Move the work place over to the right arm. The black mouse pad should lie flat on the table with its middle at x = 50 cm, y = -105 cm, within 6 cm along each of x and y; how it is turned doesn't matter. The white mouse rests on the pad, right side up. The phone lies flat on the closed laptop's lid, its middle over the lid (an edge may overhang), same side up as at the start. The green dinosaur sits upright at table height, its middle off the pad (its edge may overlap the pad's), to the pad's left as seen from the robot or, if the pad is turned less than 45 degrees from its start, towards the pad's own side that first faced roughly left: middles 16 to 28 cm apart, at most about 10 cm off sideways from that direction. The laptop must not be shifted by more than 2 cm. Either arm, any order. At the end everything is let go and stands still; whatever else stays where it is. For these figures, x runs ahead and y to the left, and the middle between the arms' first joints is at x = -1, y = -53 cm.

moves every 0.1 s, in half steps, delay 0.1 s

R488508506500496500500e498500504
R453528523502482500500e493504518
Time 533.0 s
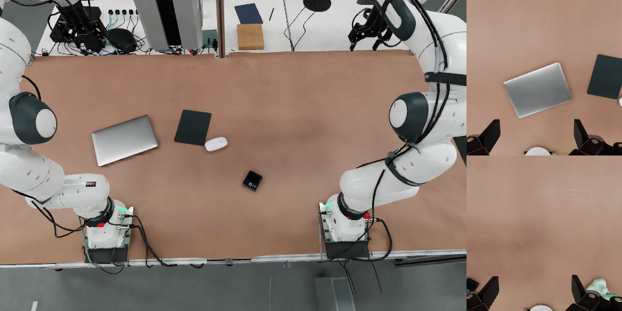C564 R627689453496600491600505506089e627635342 L370682447500600493600500503089e364635336

R401558547502460500500e483508536
R332596567504436500500e470516559
R266634573504414500500e452524579
R318610555502432500500e460520565
R285630540502420498500e442528568
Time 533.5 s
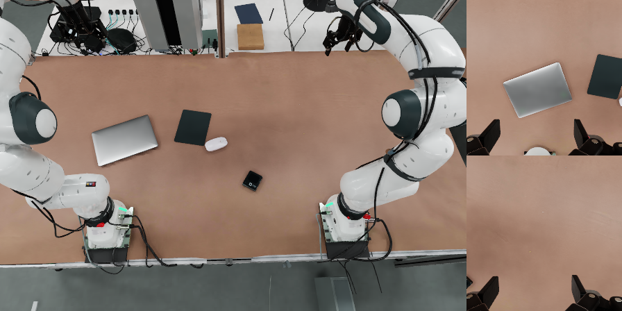C564 R596705462497600492591505541089e621637349 L370682447500600493600500503089e364635336

R251648517506404498500e422534566
R310610511506424500500e439526546
R261640477506412498500e417536544
R230662440506396500500e397546537
R295624450506418500500e419536526
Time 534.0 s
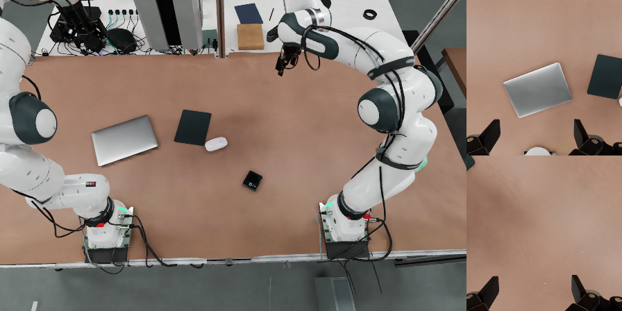C564 R556728461499600494562505578089e609643359 L370682447500600493600500503089e364635336

R267650409506408498500e399546517
R259662375508400500500e390552505
R327618405508422500500e418540500
R320632369508418500500e408546487
R332632353506416500500e411548479
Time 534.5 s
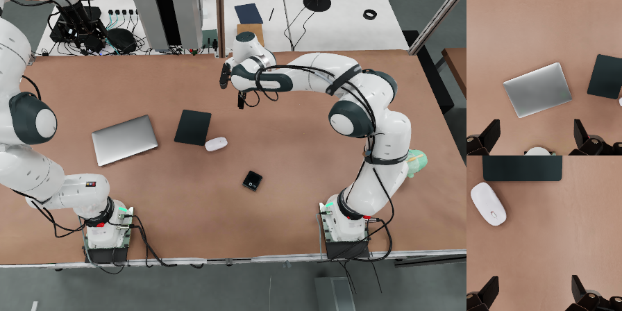C564 R509758439501600496510503599089e590652361 L370682447500600493600500503089e364635336

R339632337506412502500e411548471
R364618346506424502500e421546468
R409584389506444500500e445534476
R457542449504468500500e472518487
R490508496504484500500
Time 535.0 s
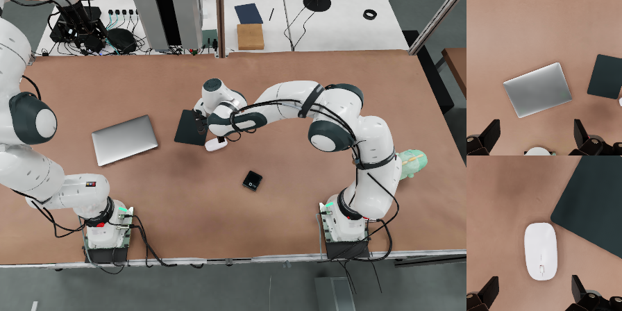C564 R482781409501600499465502594089e575660356 L370682447500600493600500503089e364635336

R503490520502492502500
R505484524502494502500
R503486518
R502486512
R500488506
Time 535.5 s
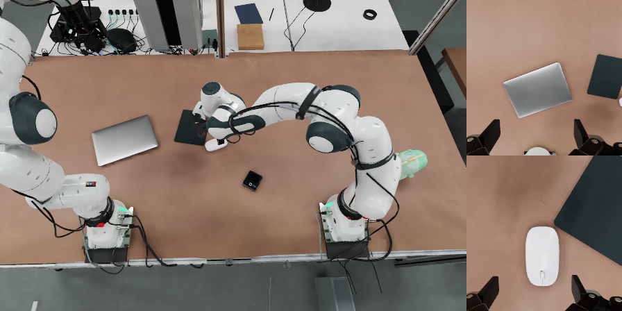C564 R482782410500600499462501592089e574661356 L370682447500600493600500503089e364635336

R500490502
R502494500
hold
R504502498
R504502496
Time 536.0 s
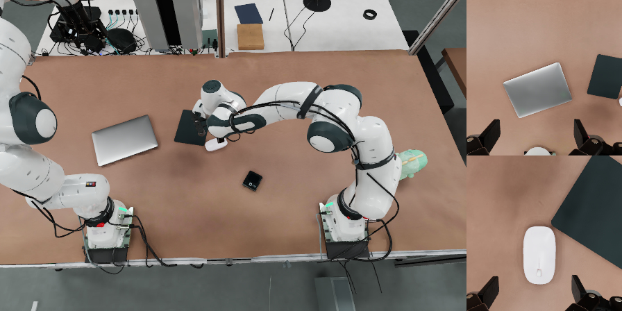C564 R481780411500600500460500592089e574660356 L370682447500600493600500503089e364635336

R504502496
R504504496
R504504496
R502502496
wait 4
R496530500
R492560500500504500500
R486578500
R482588503
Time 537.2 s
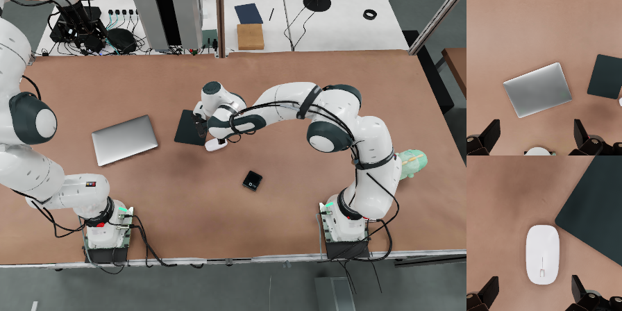C564 R483783409501600499460501592089e574661356 L370682447500600493600500503089e364635336

R480584505502506502500
R480572507502506502500
R478548507504506502500
R476536509504506504500
R476530509504506504500
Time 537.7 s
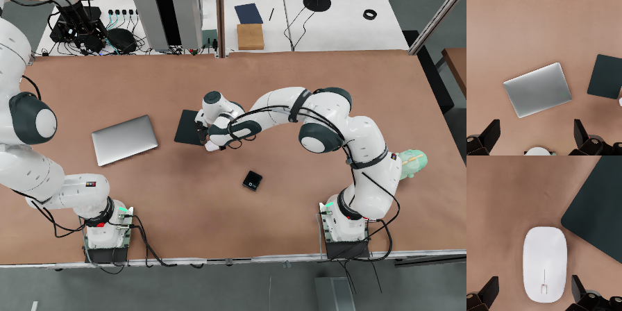C564 R483796409502600498460502592089e570666358 L370682447500600493600500503089e364635336

R478528509504506504500
R478530509504506502500
R478526509504506502500
R478526509504506502500
R478528509504506502500
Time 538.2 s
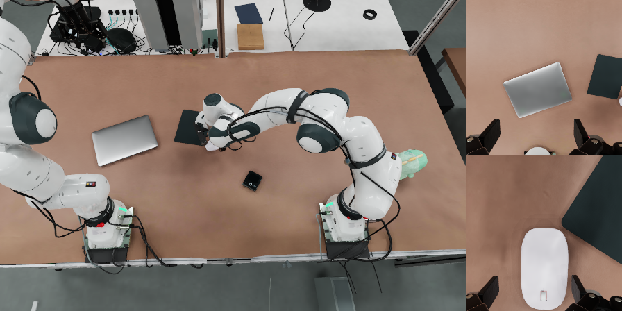C564 R483799409502600498460502592089e569668359 L370682447500600493600500503089e364635336

R478530509504506504500
R478526509504506504500
R478520509504506504500
R478516509504506502500
R478512509502506502500
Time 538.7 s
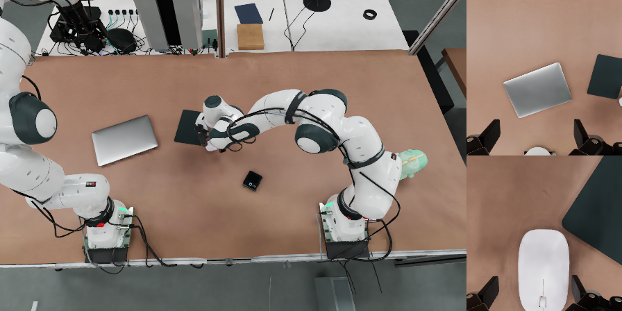C564 R483802409501600499460502592089e568669360 L370682447500600493600500503089e364635336

R480510507
R486508506
R492506502
hold
hold
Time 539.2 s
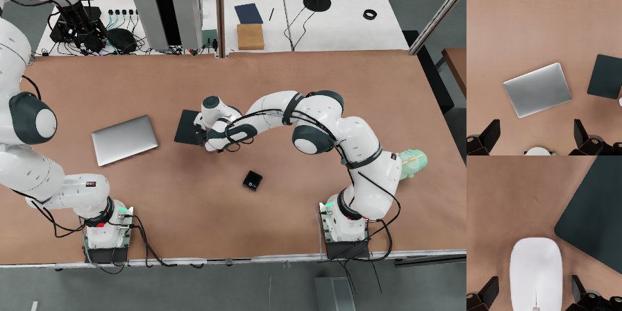C564 R480804410500600499462501593089e567672360 L370682447500600493600500503089e364635336

R504496502
R504496502
R506496502
R506496502
R506496500
R504496498
R504496498
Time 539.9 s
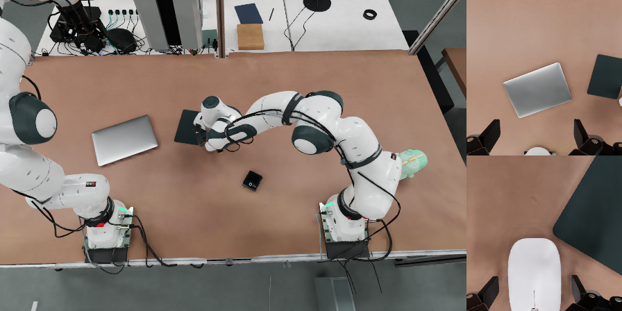C564 R480804410500600499463501593089e567672360 L370682447500600493600500503089e364635336

R504496496
R504496498500498500460
R504496498500500500460
R504496498500500500460
R504498498500500500460
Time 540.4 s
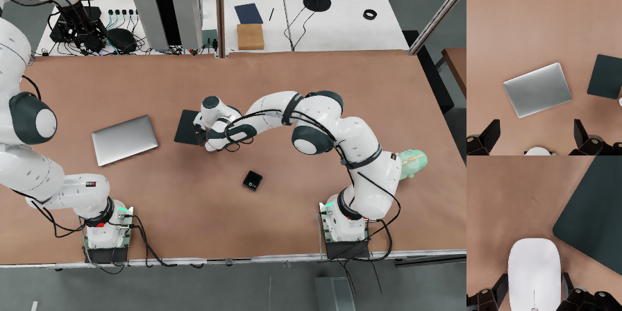C564 R480803410500600500463500593066e566672360 L370682447500600493600500503089e364635336

R504498496500500500460
R504500496500500500460
R504498496500500500460
hold
hold
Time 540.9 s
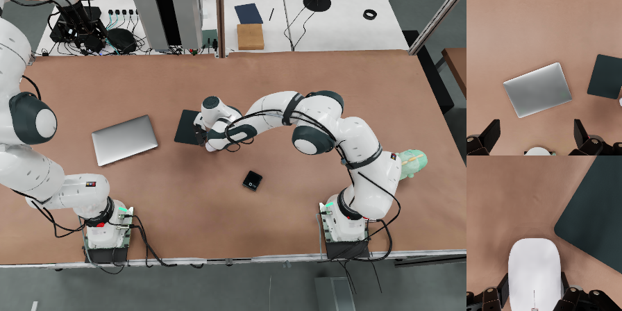C564 R480803410501600500462501593062e567671360 L370682447500600493600500503089e364635336

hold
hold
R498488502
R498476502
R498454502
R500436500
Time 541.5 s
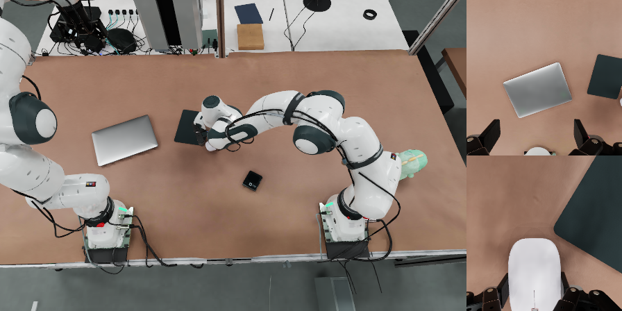C564 R480801410499600500463499593062e568669359 L370682447500600493600500503089e364635336

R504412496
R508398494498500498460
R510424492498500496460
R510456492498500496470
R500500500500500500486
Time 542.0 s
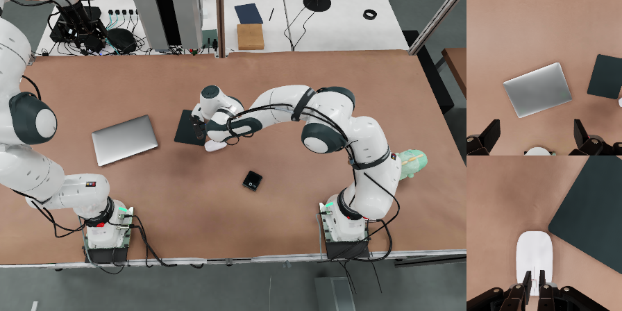C564 R479786411499600501463499593010e572664357 L370682447500600493600500503089e364635336

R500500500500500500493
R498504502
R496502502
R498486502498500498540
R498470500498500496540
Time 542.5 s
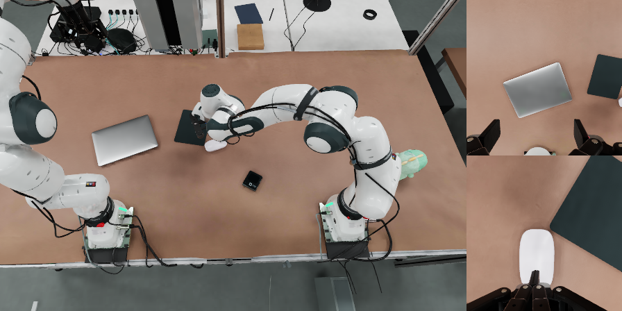C564 R480784410499600501462499593001e573662356 L370682447500600493600500503089e364635336

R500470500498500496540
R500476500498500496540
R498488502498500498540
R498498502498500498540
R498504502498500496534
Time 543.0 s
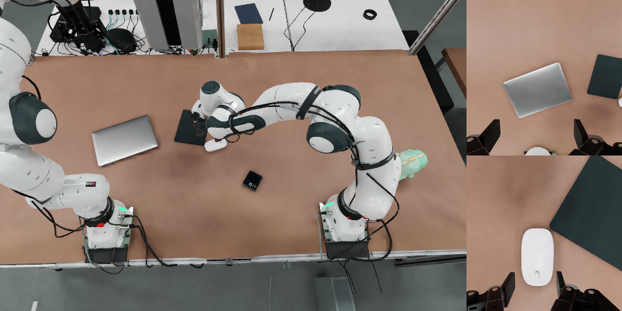C564 R480780410499600501462499593069e574660356 L370682447500600493600500503089e364635336

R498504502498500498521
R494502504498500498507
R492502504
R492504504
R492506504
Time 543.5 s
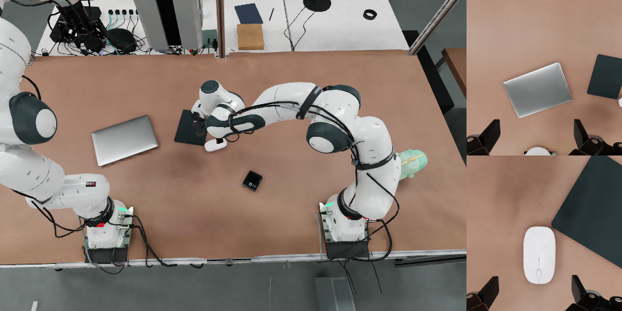C564 R480780410500600500462500593089e574661356 L370682447500600493600500503089e364635336

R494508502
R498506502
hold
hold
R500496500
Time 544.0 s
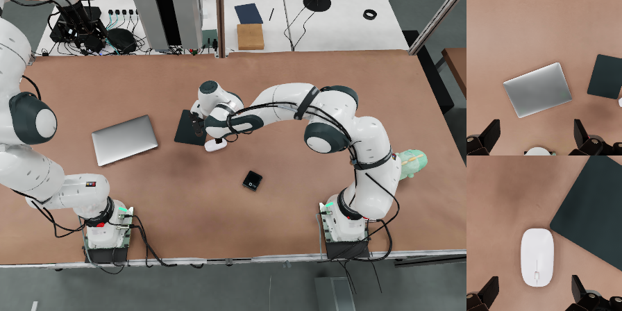C564 R479781410501600500462500593089e572662356 L370682447500600493600500503089e364635336

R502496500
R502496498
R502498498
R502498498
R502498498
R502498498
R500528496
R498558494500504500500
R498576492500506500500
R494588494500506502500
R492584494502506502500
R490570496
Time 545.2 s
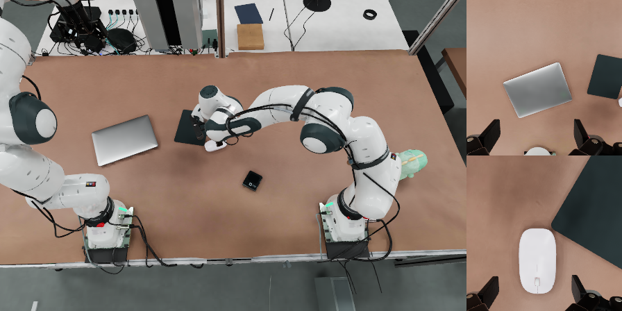C564 R480790410502600499463501593089e571665358 L370682447500600493600500503089e364635336

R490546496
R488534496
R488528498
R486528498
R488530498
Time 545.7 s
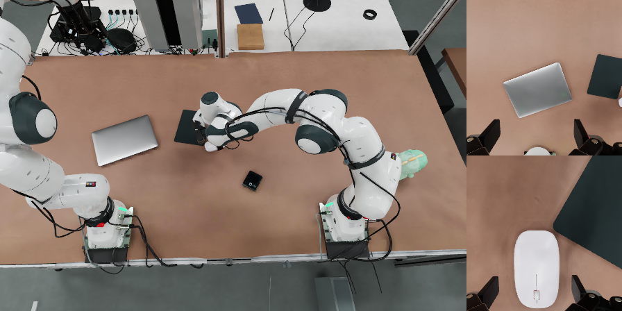C564 R481797410502600499464502593089e568669359 L370682447500600493600500503089e364635336

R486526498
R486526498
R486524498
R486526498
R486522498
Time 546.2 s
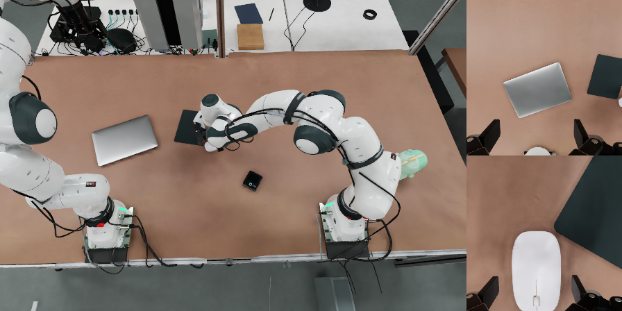C564 R481801410502600499464502593089e567670359 L370682447500600493600500503089e364635336

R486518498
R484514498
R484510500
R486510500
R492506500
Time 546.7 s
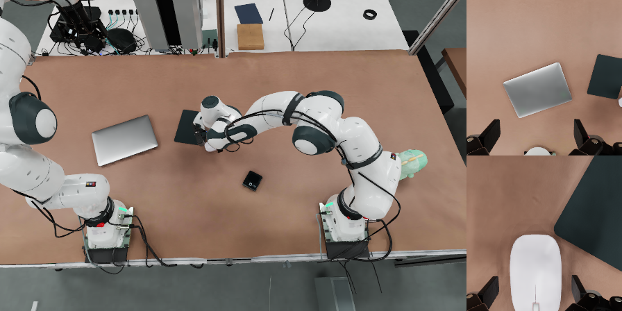C564 R480803409501600500465501594089e567671359 L370682447500600493600500503089e364635336

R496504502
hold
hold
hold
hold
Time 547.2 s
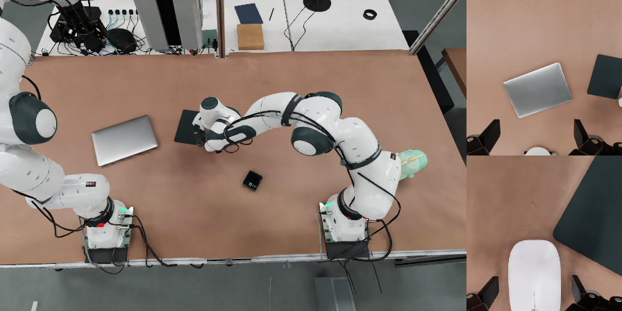C564 R479803409500600500465500594089e566672359 L370682447500600493600500503089e364635336

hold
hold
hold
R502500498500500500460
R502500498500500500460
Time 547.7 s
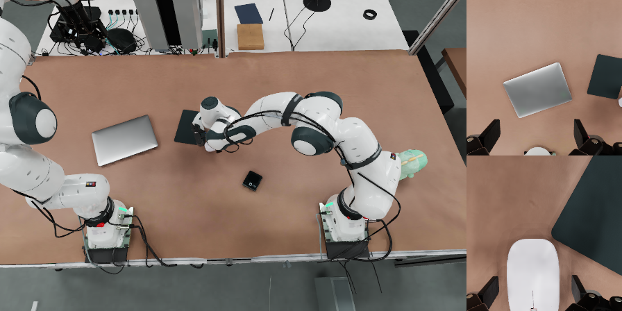C564 R479803410500600500466500594089e566672359 L370682447500600493600500503089e364635336

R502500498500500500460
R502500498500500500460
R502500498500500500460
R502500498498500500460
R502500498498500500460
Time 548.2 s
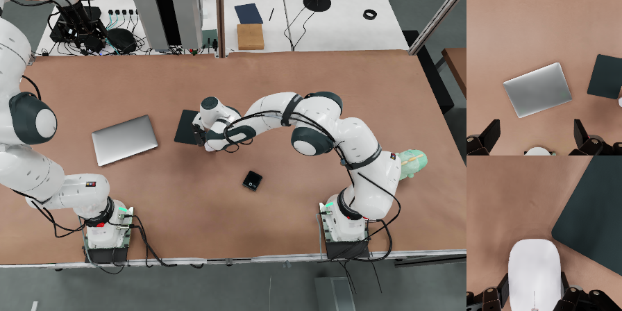C564 R479803410500600500465500594062e566672359 L370682447500600493600500503089e364635336

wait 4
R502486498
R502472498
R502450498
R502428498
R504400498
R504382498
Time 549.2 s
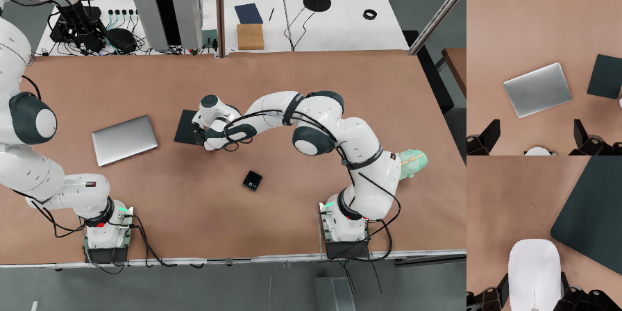C564 R478798410500600500466500594062e567670359 L370682447500600493600500503089e364635336

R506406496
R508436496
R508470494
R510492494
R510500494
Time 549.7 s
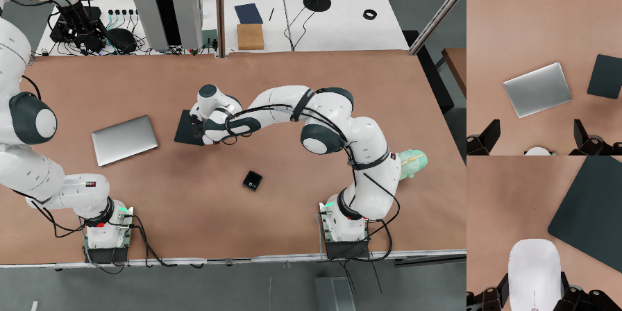C564 R478786410500600500466500594062e571664357 L370682447500600493600500503089e364635336

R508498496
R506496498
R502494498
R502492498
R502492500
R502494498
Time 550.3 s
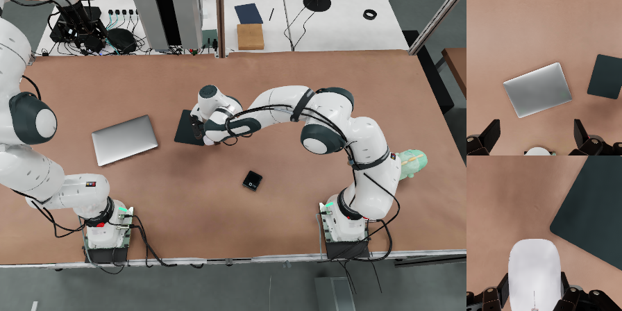C564 R479786410500600500466500594062e571664357 L370682447500600493600500503089e364635336

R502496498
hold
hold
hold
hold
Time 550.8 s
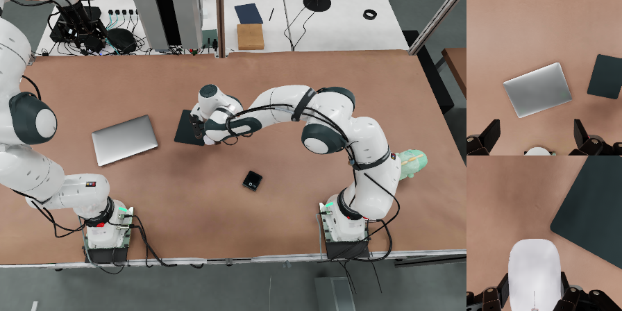C564 R479786409501600500466501594062e571663357 L370682447500600493600500503089e364635336

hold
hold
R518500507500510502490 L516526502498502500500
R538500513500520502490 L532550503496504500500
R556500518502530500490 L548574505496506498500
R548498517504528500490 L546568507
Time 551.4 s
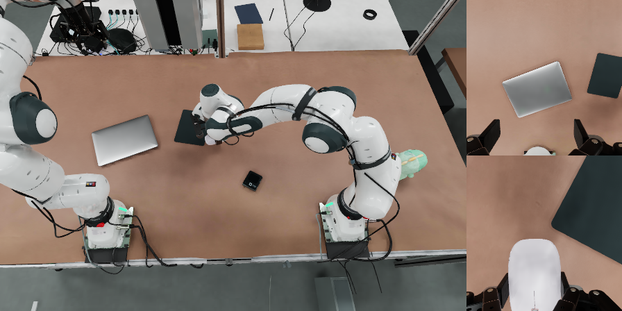C564 R482786410501600498469502595062e572663357 L371685447500600492600500502089e364635336

R550496517504532500490 L550572505496504498500
R552496517504534502490 L552572503
R557498522504538502490 L558578504496502498500
R547498519506532502490 L550564503
R549498519506532502490 L552566503496500496500
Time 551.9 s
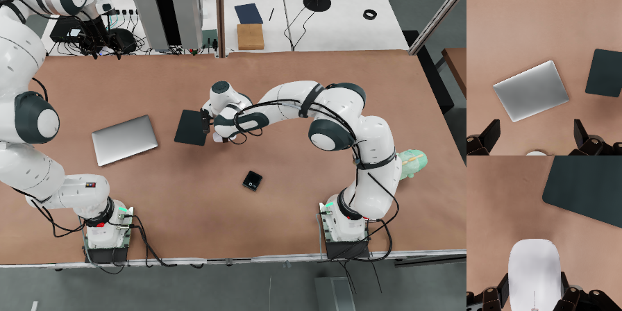C564 R492786413501600497485503599062e576659356 L379698448500599489600500498089e365635338

R549498519506536502490 L554570506496500496500
R555498520504540502490 L558578506496500496500
R545496519504532500490 L550564503
R547496519504532500490 L552566503496500496500
R549494521506534502490 L554568504496500496500
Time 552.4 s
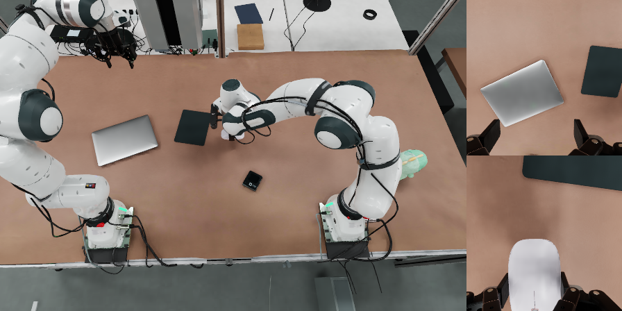C564 R501786416501600497502503600062e580655356 L387711449500599485600499495089e366636342

R555496524506540502490 L560576506496502496500
R545496519506532502490 L550562503
R547496519504534502490 L554566504496500498500
R549494519504534502490 L554570506496500498500
R555494524506538502490 L558576506496500498500
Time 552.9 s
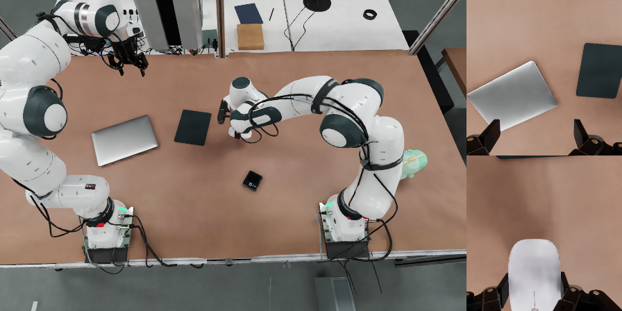C564 R511787418501600497520502598062e584652355 L395723449501598482600498492089e367638346

R543494521506532502490 L548564505
R545494521506534502490 L550566505498500498500
R547494521504536502490 L550570505498502498500
R555494524504538500490 L556576506496502498500
R543494521506532500490 L546562503
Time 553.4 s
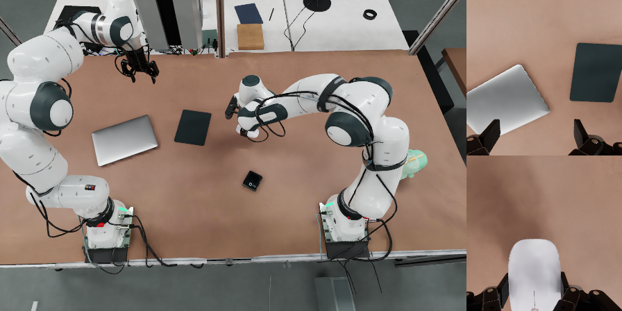C564 R520787421501600497537502593062e587650355 L404735450501598480599496490089e369641353

R545494523506532502490 L546566505496500500500
R547494523506536502490 L546570507498500500500
R553494524506538502490 L550578507498502500500
R543492521506532502490 L542564507
R545492523506532502490 L540570507498502502500
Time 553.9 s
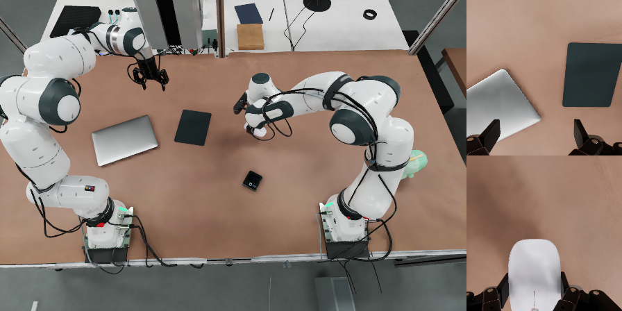C564 R530787424501600498553502585062e591648354 L412748451502597477599495487089e371644359

R547492523504536502490 L536574509
R553492526504540502490 L538582511498502504500
R543492523506532500490 L530566511
R545492523506532500490 L530572511
R545492523506534500490 L528576515
